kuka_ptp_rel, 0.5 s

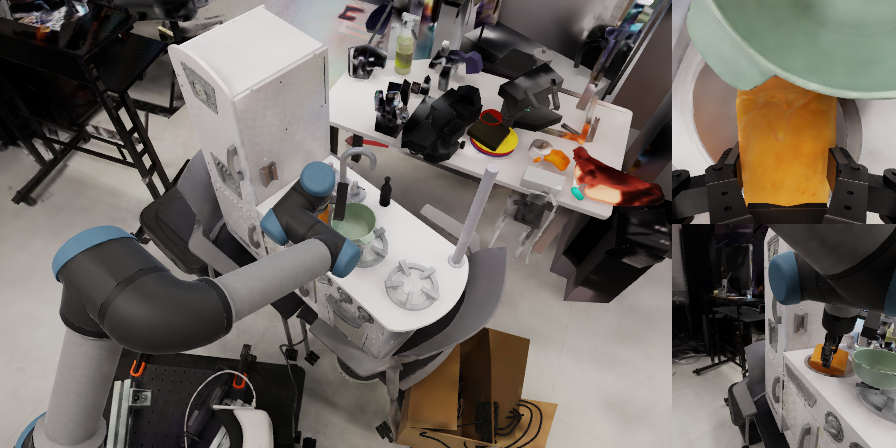R joints -207 -52 83 -133 -71 57, 760 -154 305, 33 20 -92, -93 -9 -36, 50. Camera 47 -404 1304, 56 14 -81, 24 -97 -1

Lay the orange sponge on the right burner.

PTP_REL {A1 0.00, A2 -2.00, A3 -1.14, A4 3.14, A5 0.00, A6 0.00}
GRIP(10.2)
